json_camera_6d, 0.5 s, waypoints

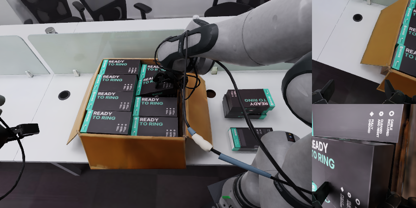R 43 -68 849, -31 55 78, 95 22 22, 89. L -409 95 549, -8 12 99, 96 -27 11, 89. Camera 859, -6 -55 -83
{"right": {"position": [0.043, -0.068, 0.849], "rotation": [0.045, -0.810, 0.585, 0.950, 0.215, 0.225], "gripper": 0.089}, "left": {"position": [-0.409, 0.095, 0.549], "rotation": [-0.283, -0.954, 0.096, 0.956, -0.272, 0.113], "gripper": 0.089}}

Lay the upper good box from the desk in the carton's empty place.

{"right": {"position": [0.056, -0.086, 0.852], "rotation": [0.088, -0.831, 0.549, 0.965, 0.208, 0.160], "gripper": 0.089}, "left": {"position": [-0.409, 0.095, 0.548], "rotation": [-0.283, -0.954, 0.096, 0.956, -0.272, 0.113], "gripper": 0.089}}
